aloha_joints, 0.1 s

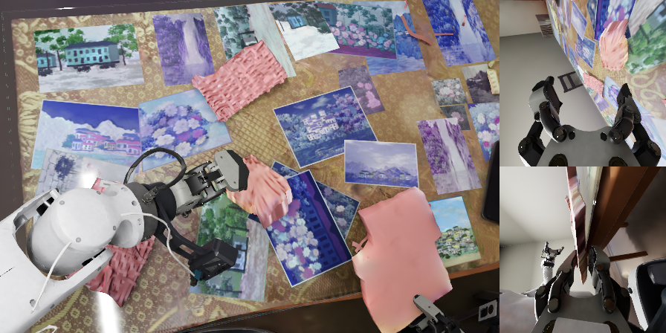R joints -139 -55 89 -92 23 -46 20, 170 -272 14, 85 49 -21, -18 -11 -98, 20. L joints 67 -28 -41 -117 139 -14 17, 351 94 149, 38 -78 -51, -22 46 -86, 103. Camera 155 185 853, 30 -18 -94, -4 -98 18
[1.174, -0.493, -0.717, -2.043, 2.433, -0.241, 0.301, 0.85, -2.422, -0.965, 1.555, -1.599, 0.400, -0.806, 0.342, 0.17]

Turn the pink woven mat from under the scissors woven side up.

[1.174, -0.493, -0.717, -2.043, 2.433, -0.241, 0.301, 0.86, -2.418, -0.991, 1.575, -1.591, 0.408, -0.811, 0.384, 0.00]
